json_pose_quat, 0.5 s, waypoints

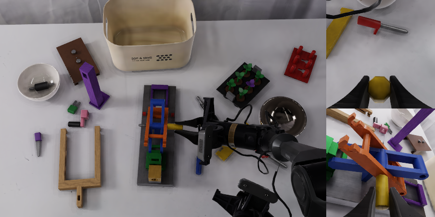R 392 -62 79, 35 84 -41, 83 -7 56, 15. L 222 -223 63, 66 -37 -65, -49 -87 -1, 22. Camera -3 -4 968, 45 -1 -89, -3 -100 0
{"right": {"position": [0.392, -0.062, 0.079], "rotation": [0.140, -0.510, -0.668, -0.523], "gripper": 0.015}, "left": {"position": [0.222, -0.223, 0.063], "rotation": [0.102, 0.879, -0.230, 0.405], "gripper": 0.022}}

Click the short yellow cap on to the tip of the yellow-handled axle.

{"right": {"rotation": [0.140, -0.511, -0.668, -0.523], "gripper": 0.000}, "left": {"position": [0.217, -0.085, 0.120], "rotation": [0.095, 0.886, -0.190, 0.413], "gripper": 0.000}}
